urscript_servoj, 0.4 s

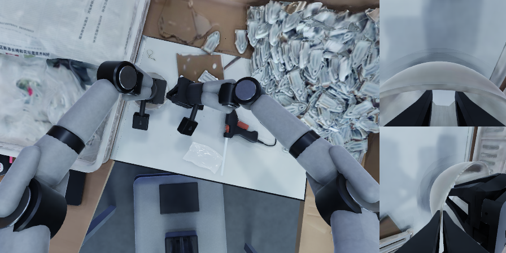R joints -46 26 -62 -69 -54 -39 -13, 484 14 59, 16 68 -71, 16 69 70, 3. L joints -53 15 -60 -57 -82 -57 -37, 505 77 20, 14 1 -99, 22 98 3, 25. Camera 322 9 769, 10 -6 -99, -6 -100 6
servoj([-0.8108, 0.4552, -1.0873, -1.2003, -0.9359, -0.6755, -0.2356]) # right
rq_move(247) # right
servoj([-0.9241, 0.2537, -1.0549, -0.9980, -1.4386, -0.9871, -0.6493]) # left
rq_move(185) # left

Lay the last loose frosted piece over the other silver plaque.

servoj([-0.8110, 0.4551, -1.0872, -1.2003, -0.9358, -0.6765, -0.2355]) # right
rq_move(252) # right
servoj([-0.9448, 0.2741, -1.0711, -1.0372, -1.3652, -0.9911, -0.6996]) # left
rq_move(204) # left
